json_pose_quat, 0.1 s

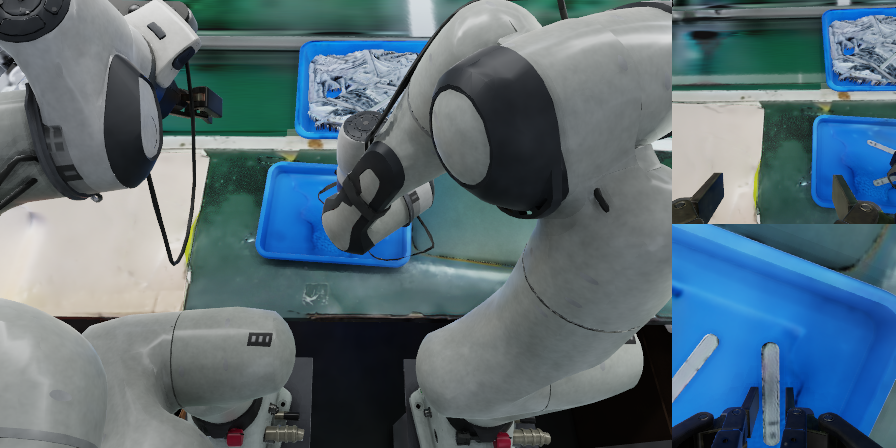R 344 -19 22, 0 -1 -100, -96 -28 0, 26. L 344 258 385, 46 1 -89, 0 -100 -1, 88. Camera -119 16 923, 47 1 -88, 1 -100 -1
{"right": {"position": [0.344, -0.019, 0.022], "rotation": [0.003, 0.800, -0.600, 0.002], "gripper": 0.026}, "left": {"position": [0.344, 0.258, 0.385], "rotation": [0.005, -0.972, 0.001, -0.235], "gripper": 0.088}}

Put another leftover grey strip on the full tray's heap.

{"right": {"position": [0.345, -0.016, 0.018], "rotation": [0.003, 0.799, -0.602, 0.003]}}
